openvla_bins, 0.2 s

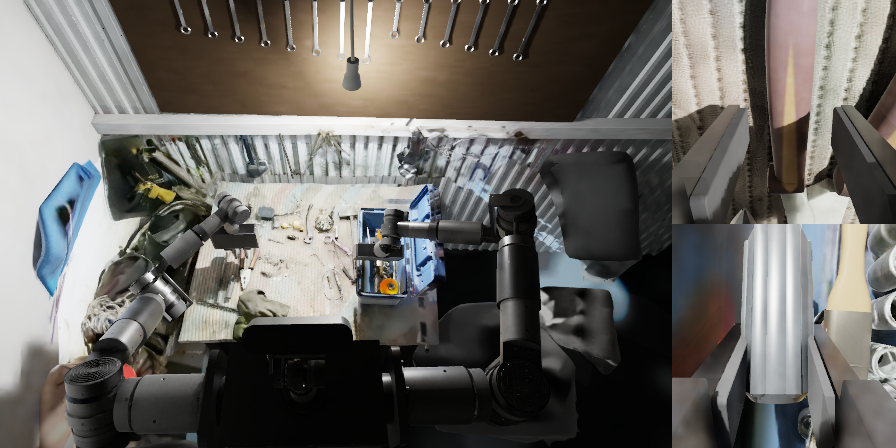R 122 113 1400, -9 20 97, 100 3 9, 19. L -340 112 1457, -1 61 79, 100 -3 3, 31. Camera 1319, 1 -54 -84

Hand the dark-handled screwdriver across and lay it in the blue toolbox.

128 129 129 128 128 128 0 128 129 130 128 128 128 97
